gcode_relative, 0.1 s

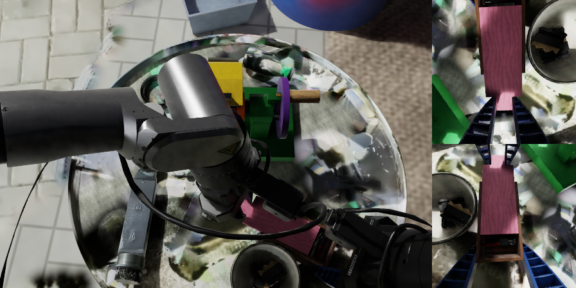R 287 -134 29, 26 53 -81, 90 -44 0, 58. L 352 -1 48, -11 -22 -97, -90 44 0, 22. Camera 126 34 797, 41 1 -91, 3 -100 0

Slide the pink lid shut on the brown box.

T1 G91 G1 X0.0 Y0.0 Z0.0 A0.0 B0.0 C0.0 S44.9
T2 G91 G1 X-1.0 Y-2.1 Z0.0 A-0.9 B0.5 C0.0 S0.0
